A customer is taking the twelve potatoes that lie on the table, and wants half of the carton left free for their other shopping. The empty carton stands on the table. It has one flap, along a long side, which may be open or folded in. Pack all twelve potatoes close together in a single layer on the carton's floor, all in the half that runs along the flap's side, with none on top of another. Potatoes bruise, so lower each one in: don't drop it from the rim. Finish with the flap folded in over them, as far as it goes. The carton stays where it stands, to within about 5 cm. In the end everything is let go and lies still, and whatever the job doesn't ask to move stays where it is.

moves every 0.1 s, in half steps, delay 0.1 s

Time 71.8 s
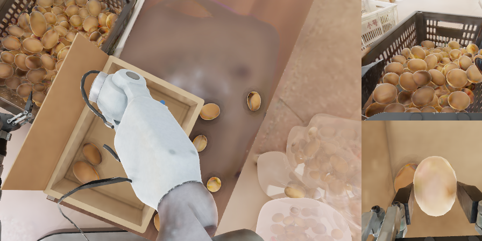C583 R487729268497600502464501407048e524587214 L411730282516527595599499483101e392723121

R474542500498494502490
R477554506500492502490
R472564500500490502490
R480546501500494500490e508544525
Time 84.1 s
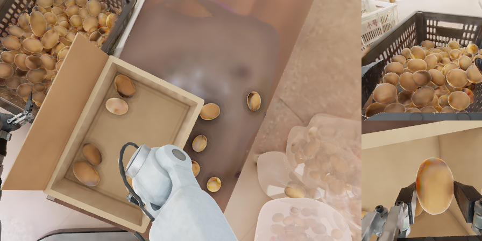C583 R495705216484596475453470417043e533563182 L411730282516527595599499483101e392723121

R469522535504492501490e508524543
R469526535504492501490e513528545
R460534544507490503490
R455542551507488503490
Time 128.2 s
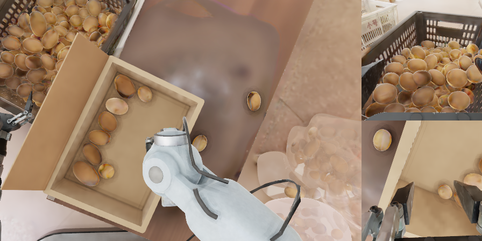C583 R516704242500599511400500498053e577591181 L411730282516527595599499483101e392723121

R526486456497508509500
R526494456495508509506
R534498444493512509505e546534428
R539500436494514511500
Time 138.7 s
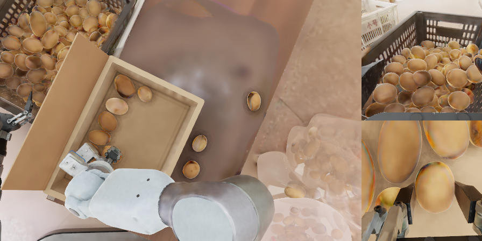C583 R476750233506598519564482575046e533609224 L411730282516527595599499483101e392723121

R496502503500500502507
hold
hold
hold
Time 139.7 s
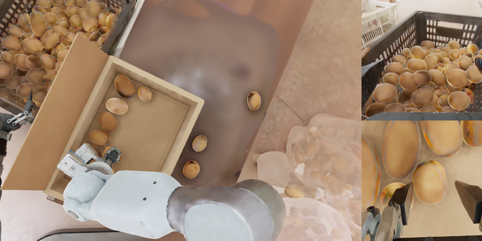C583 R476741232505598519566482573053e540604219 L411730282516527595599499483101e392723121

R547398517503514508500
R573406526503516508500
R585420530503516508500e580428401
R594430533503516506500e567430395
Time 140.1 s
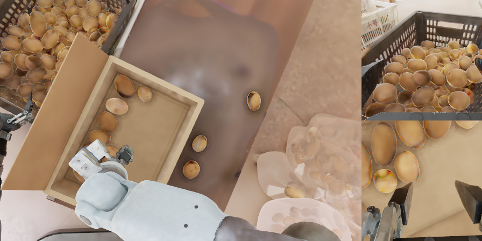C583 R488723236501598519574486566053e556592205 L411730282516527595599499483101e392723121

R603430539503516504500
R588444533501514504500
R571456530503512506500e528466427
R564462525503510504500e488440431
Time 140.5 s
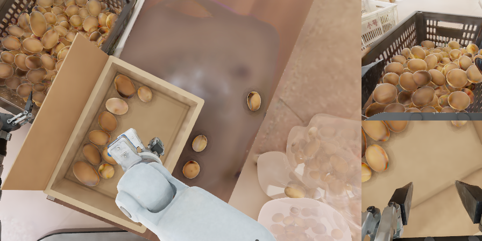C583 R505712242499598520580489560053e567584188 L411730282516527595599499483101e392723121

R552472521502508500500
R554476522502510500500
R560476519499510504500e481462456
R573472526501512504500e473456453
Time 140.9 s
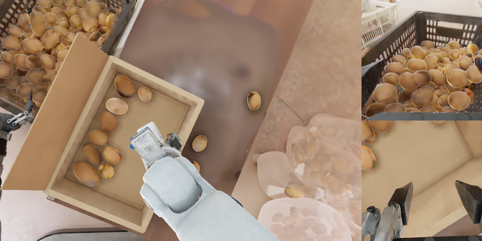C583 R515707245498598519583491555053e565577179 L411730282516527595599499483101e392723121

R556478524502510500500
R556486522500508500505
R564488521498508502505e489484481
R577486527500512502500e485482482
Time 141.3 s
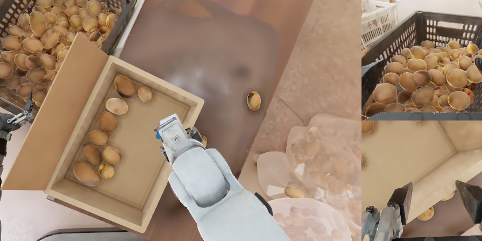C583 R526704249497598519586493551057e563572174 L411730282516527595599499483101e392723121

R556488522500510500500
R554496520500510502500
R564502521498510502500e481490507
R577506525498512502500e468484515
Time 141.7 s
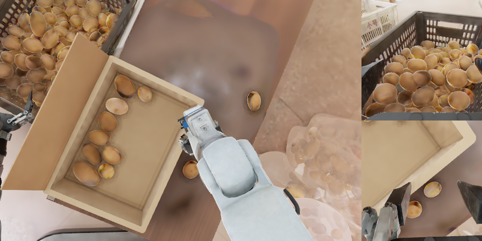C583 R538703253497598518589495545058e562571172 L411730282516527595599499483101e392723121

R560502521500508498500
R557512518498510500506
R560518521498510502506e475500534
R572524524496512503505e464500544
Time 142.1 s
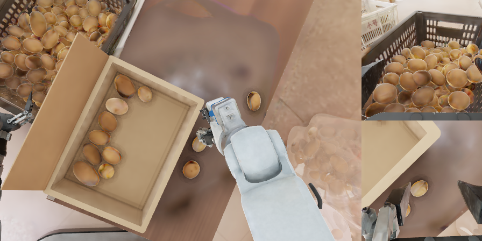C583 R549705257496598517592496540062e558570176 L411730282516527595599499483101e392723121

R557516518498508498500
R555522518498510498500
R554528522498510500500e475514548
R566536525498512500500e468518559
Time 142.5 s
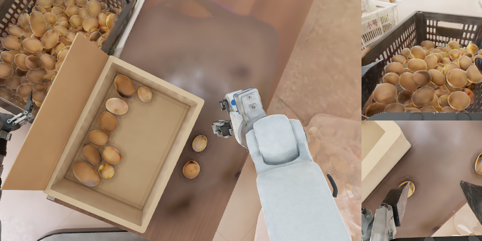C583 R559710261496599516594498534064e555572183 L411730282516527595599499483101e392723121

R553524516498508498500
R551528517498508498500
R552534523498510500500e487530550
R562542523496512501500e485538559
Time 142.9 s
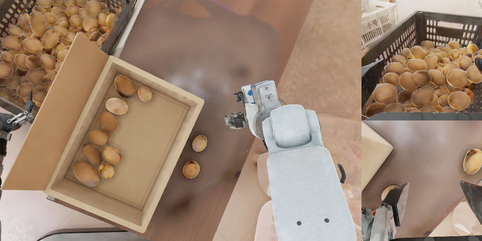C583 R569716265497599514596499528064e552576192 L411730282516527595599499483101e392723121

R551528517498508498500
R549530519500508498500
R550536523498510500500e497542545
R558544524496510501500e494552553
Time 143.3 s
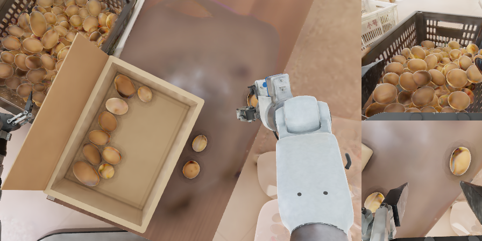C583 R579723269498599513598500521064e552583200 L411730282516527595599499483101e392723121

R547530517498506498500
R543536518500508498500
R537544519498510498500
R535546515496510499500e494552541
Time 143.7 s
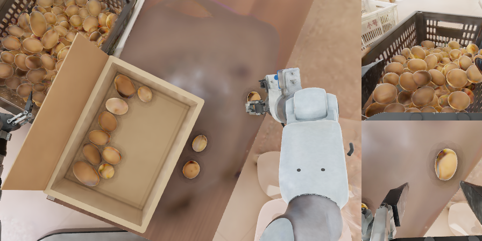C583 R588730272499599511599499516064e552592208 L411730282516527595599499483101e392723121

R527536516498508500500e486544539
R526524512
R519522505500504498500
R509522505500504500500
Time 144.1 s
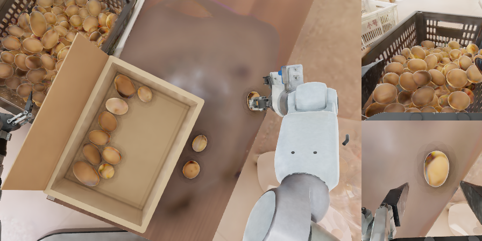C583 R592736274500600510599499511064e551599214 L411730282516527595599499483101e392723121

R505522503498504500500e485522520
R503518504e479520521
R507514503500502498500
R509514503
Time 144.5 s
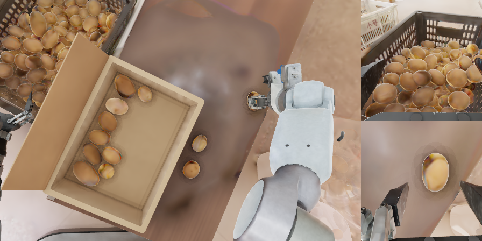C583 R592740275500600509600500509064e549603216 L411730282516527595599499483101e392723121

R507514503500502498500
R505512503e484516515
R500506502e484510513
R504502501
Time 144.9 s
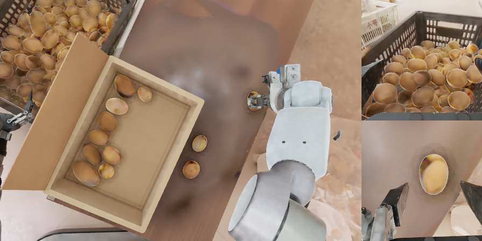C583 R593742275500600508600499508064e548605218 L411730282516527595599499483101e392723121

hold
hold
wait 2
R500518502500506500500
R500536502500510502500
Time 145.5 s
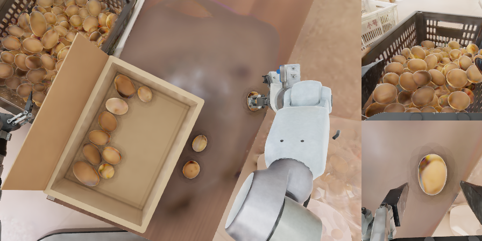C583 R593743276501600509600499506064e548607219 L411730282516527595599499483101e392723121

R500548498500508502500
R500548498
R498538502500502500495
R498528502500502500495
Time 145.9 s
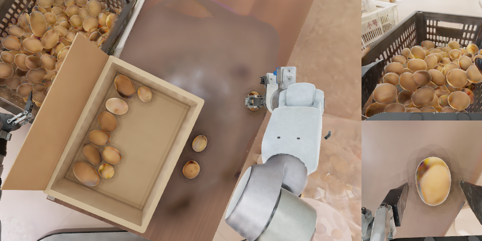C583 R593752275500600509600500503063e549612220 L411730282516527595599499483101e392723121

R500512502500500500466
R500504500500500500468
R500500502500500500478
R498500500500500500488
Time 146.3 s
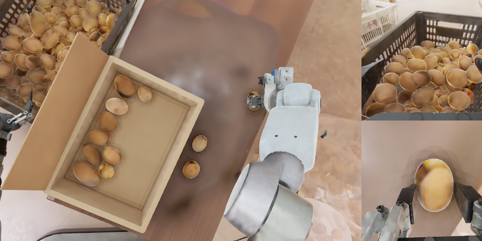C583 R593753275500600509600499502042e549613221 L411730282516527595599499483101e392723121

R498500500500500500488
R498500500500500500488
R498486500
R498472500
R500446500
R504428499
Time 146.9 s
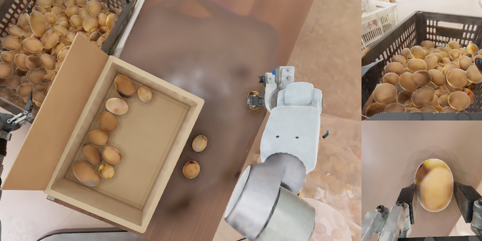C583 R593748275500600509600500502042e549610220 L411730282516527595599499483101e392723121

R504450501
R502482500
R501502494
R501500496
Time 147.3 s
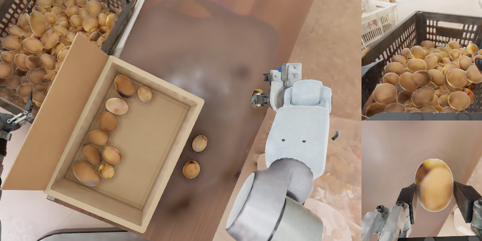C583 R593742276500600509600500502042e548606218 L411730282516527595599499483101e392723121

hold
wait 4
R498478500500498500490
R496456499500494500490
R478432499502490502490
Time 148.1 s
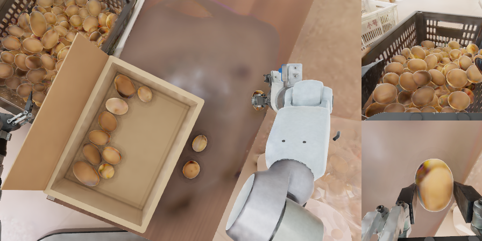C583 R593738275500600509600499504042e546602217 L411730282516527595599499483101e392723121

R461422496502488502490
R436414493502488502490e448426473
R421414487502486502490e440422466
R411420483502486502490
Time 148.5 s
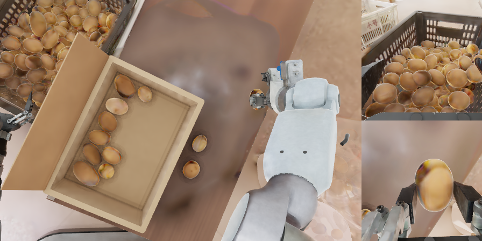C583 R582722274499600510599500514042e538589212 L411730282516527595599499483101e392723121

R406426482500486502490
R398432481500484502490
R394436481500484502490e467434440
R407452484500486502490e486446444
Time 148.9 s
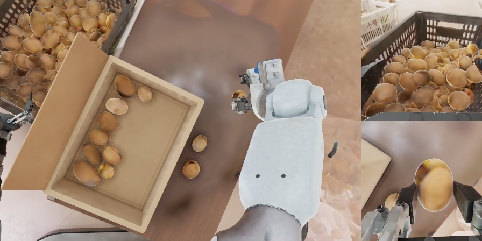C583 R563708270498600509597499524042e528577203 L411730282516527595599499483101e392723121

R416464490502488502490
R424472489500490502490
R446480492500494502490e504478471
R446488492500494502490e514482472
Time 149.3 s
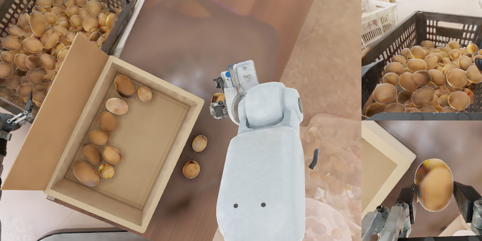C583 R550702268497599510595500530042e524570196 L411730282516527595599499483101e392723121

R432492492500492502490
R416492492500488502490
R444494492500492500490e506490483
R448508494500494500490e519494489
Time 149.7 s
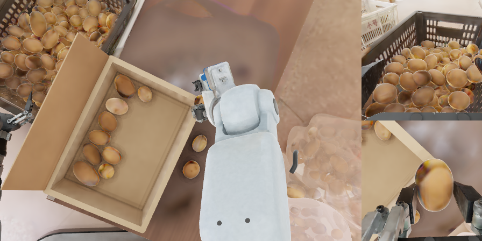C583 R538701267497599510594499535042e522567192 L411730282516527595599499483101e392723121

R434520494500492502490
R418526490498488502490
R446520492498492502490e511504504
R453528495500494502490e524510511
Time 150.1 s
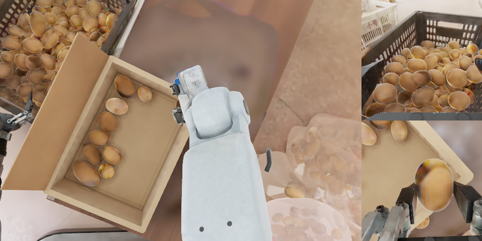C583 R527704266497599509591499540042e522567192 L411730282516527595599499483101e392723121

R447540496500494500490
R430550492498490502490
R452536493498492500490e519518521
R457538494498494500490e530522524
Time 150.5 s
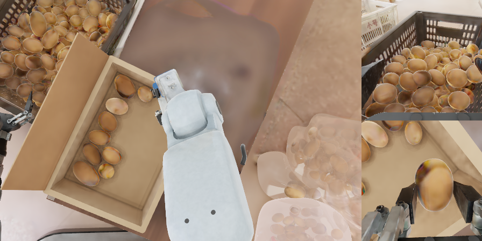C583 R518712265497600509590498544042e523570196 L411730282516527595599499483101e392723121

R445546498498494502490
R435556496498492502490
R457538498e518526528
R462540500498494500490e531532532
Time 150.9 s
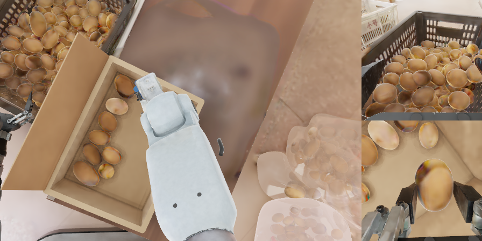C583 R509720264497600509588498548042e524575202 L411730282516527595599499483101e392723121

R454550503498494502490
R444562502498492502490
R462542502e515538532
R475546506498496500490e527544534
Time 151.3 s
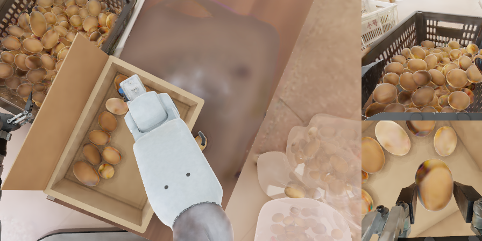C583 R501730265497600508586498552042e526582209 L411730282516527595599499483101e392723121

R473558510498494502490
R471568508498494502490
R479550507
R487540508e522542525
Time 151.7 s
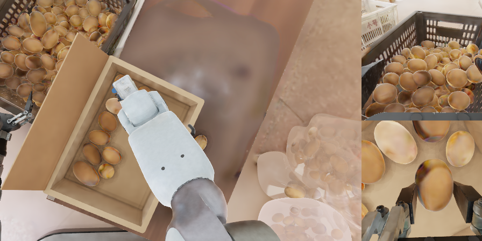C583 R498741266496600507584499554042e528590215 L411730282516527595599499483101e392723121

R491534509e530540522
R491532505
R491526505
R493520509
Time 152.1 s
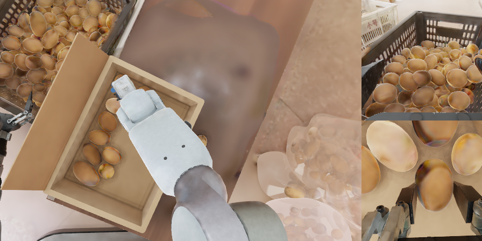C583 R497747267496600507584500554042e531597219 L411730282516527595599499483101e392723121

R495514505e515520508
R495512505e519520507
R492512503
R492514503
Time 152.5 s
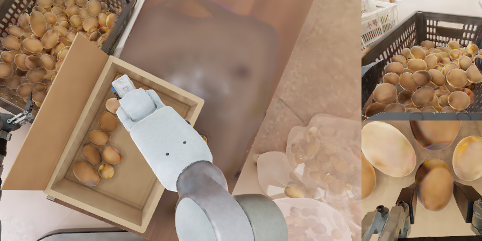C583 R496749268496600507584500554042e532600220 L411730282516527595599499483101e392723121

R495514505
R495510505
R497504505500498500514
R497502505502498500509e514510502
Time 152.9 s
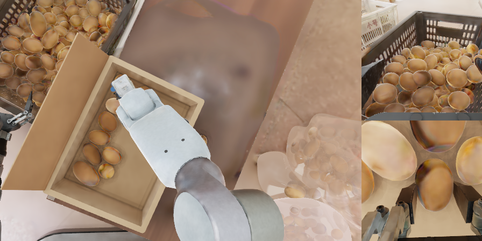C583 R496751268496600507584499555043e532602221 L411730282516527595599499483101e392723121

R496502501500500502507e514508502
R495502497
R496502499
hold
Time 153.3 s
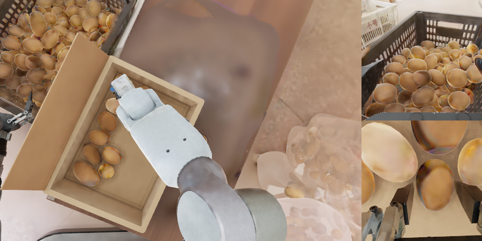C583 R496751268496600507584500555050e533602221 L411730282516527595599499483101e392723121

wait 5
R502486498
R502472498
R500446500502494500500
R500428498502490500500
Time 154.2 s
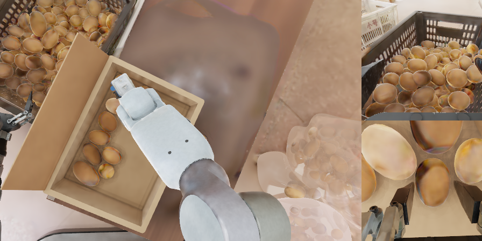C583 R496746268496600507583500556050e535598219 L411730282516527595599499483101e392723121

R507414493502476500500
R517410489502464500500
R528414484502462500500e504428443
R535418479504462499500e493424438
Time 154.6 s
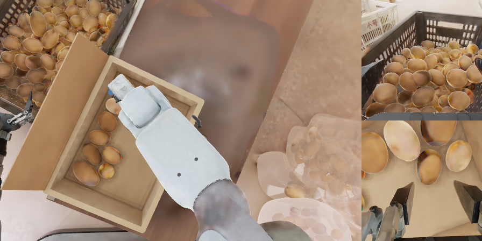C583 R498730266494600507569499573050e538587210 L411730282516527595599499483101e392723121

R551424474503462495500
R554428472502464498500
R554434472502462500500
R556440471502462498500e507450436
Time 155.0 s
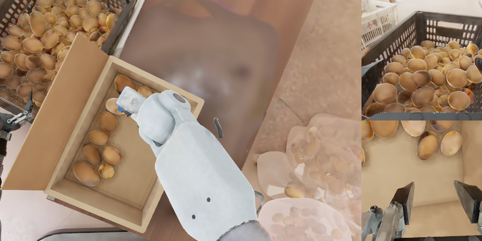C583 R509715262494600507545496589050e541576198 L411730282516527595599499483101e392723121

R558446467502464498500e503456439
R564450468502464498500
R566460466502464498500
R564468466502464498500
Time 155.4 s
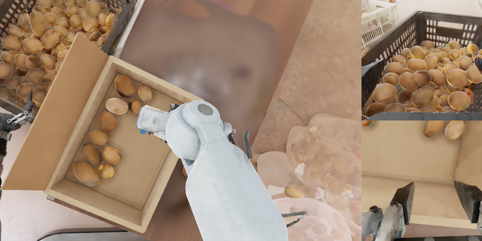C583 R520706256494600507519495598050e545569187 L411730282516527595599499483101e392723121

R539482474500478500500
R541490474500478500507
R554492468502466498507
R543494475502480498505
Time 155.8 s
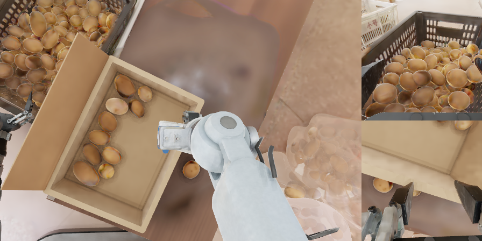C583 R530703251493600507497493600055e550568180 L411730282516527595599499483101e392723121

R539502476500480500505
R548510471500466500500
R557524465500464498507
R550532466502464498505
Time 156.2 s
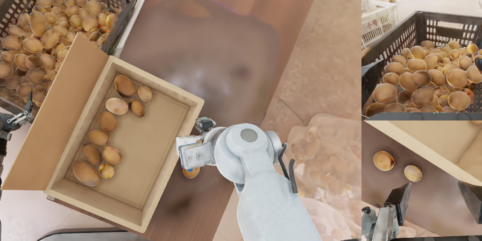C583 R539704246493600506477492597061e556569175 L411730282516527595599499483101e392723121

R540546470500462498506
R534554473500462498500
R525564478500462498500
R517570479498462498500
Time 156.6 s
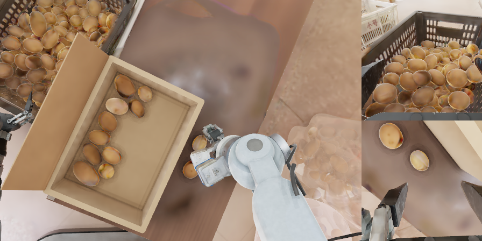C583 R547714242494600506450491586066e561573177 L411730282516527595599499483101e392723121

R508576483498464498500
R502576486498464498500
R497550490498478500500
R495542495498482500500
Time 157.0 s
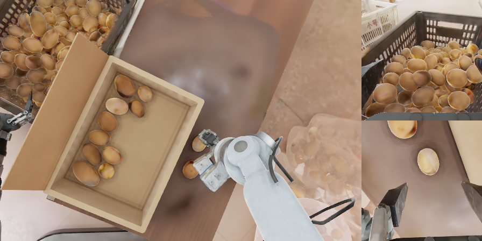C583 R547728240494600504432493573067e564579184 L411730282516527595599499483101e392723121

R496542501498480498500
R495546497498480498500
R497536496498484498500
R497524496498490500500
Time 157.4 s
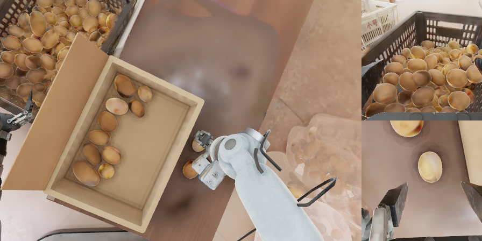C583 R547735240495600503423494563067e564583190 L411730282516527595599499483101e392723121

R498518498500492500500
R498518500500492500500
R500518498500494500500
R500516498500494500500
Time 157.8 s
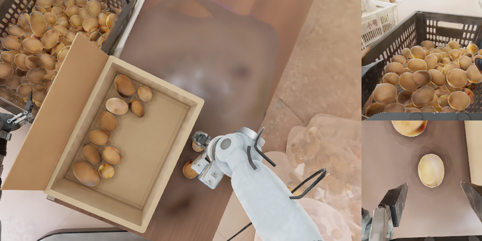C583 R547739240494600503420494559067e564586193 L411730282516527595599499483101e392723121

R500516500500494498500
R498516500500494498500
R500512500500494500500
R500506500
